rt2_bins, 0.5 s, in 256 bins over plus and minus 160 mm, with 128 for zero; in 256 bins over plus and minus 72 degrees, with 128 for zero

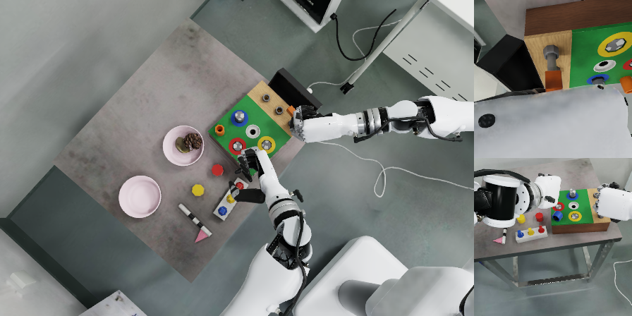R 518 -142 133, 64 0 -77, 9 99 7, 16, tips -38 130 188, -45 166 207, -50 121 152, -70 125 143, -91 131 136. L 508 92 189, 57 51 -64, 33 -86 -39, 25, tips 22 98 202, 22 159 213, 33 118 159, 55 122 155, 77 127 151. Camera 441 145 1001, 12 -11 -99, -69 -73 0

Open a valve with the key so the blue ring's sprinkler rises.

0 128 130 129 128 128 154 255 128 128 128 128 128 128 128 128 128 128 128 128 128 128 128 128 128 128 128 128 128 178 128 128 128 128 128 128 128 128 128 128 128 128 128 128 128
